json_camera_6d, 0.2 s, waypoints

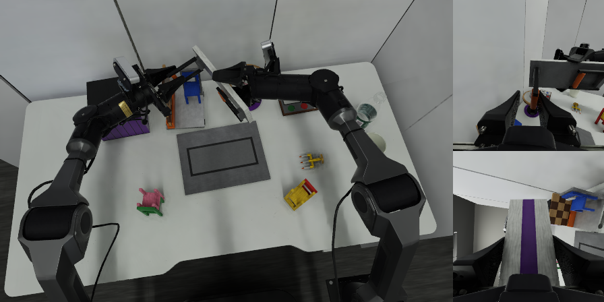R -8 -154 682, -97 -9 23, 21 22 95, 84. L -124 -183 718, 82 -54 21, 58 75 -32, 32. Camera 860, 0 -37 -93
{"right": {"position": [-0.008, -0.154, 0.682], "rotation": [0.137, -0.972, 0.190, 0.210, 0.216, 0.953], "gripper": 0.084}, "left": {"position": [-0.124, -0.183, 0.718], "rotation": [-0.012, -0.384, -0.923, 0.579, 0.750, -0.320], "gripper": 0.032}}

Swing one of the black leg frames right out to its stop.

{"right": {"position": [-0.006, -0.157, 0.683], "rotation": [0.148, -0.971, 0.190, 0.203, 0.218, 0.954], "gripper": 0.068}, "left": {"position": [-0.142, -0.159, 0.716], "rotation": [0.000, -0.371, -0.929, 0.586, 0.753, -0.300], "gripper": 0.032}}
